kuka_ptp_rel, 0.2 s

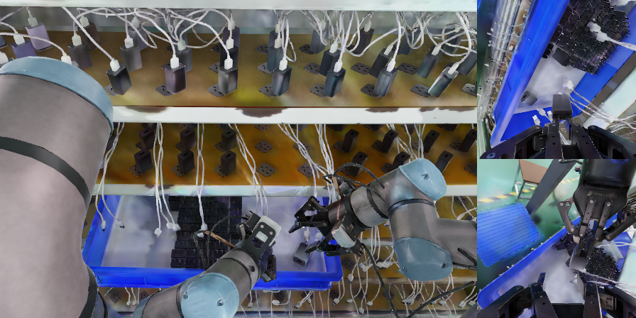R joints 84 -91 150 -155 -54 33, 349 -149 -41, 15 56 -81, 55 63 54, 53. L joints 3 -59 138 -205 -44 0, 345 -70 -41, 73 -38 -57, 68 45 57, 15. Camera -110 6 661, 71 -2 -70, -1 -100 1

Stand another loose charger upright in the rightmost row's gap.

R: PTP_REL {A1 2.69, A2 0.53, A3 -0.22, A4 -2.59, A5 -5.92, A6 2.22}
R: GRIP(53.0)
L: PTP_REL {A1 1.78, A2 -0.72, A3 -1.50, A4 4.76, A5 -2.38, A6 -6.38}
L: GRIP(0.0)
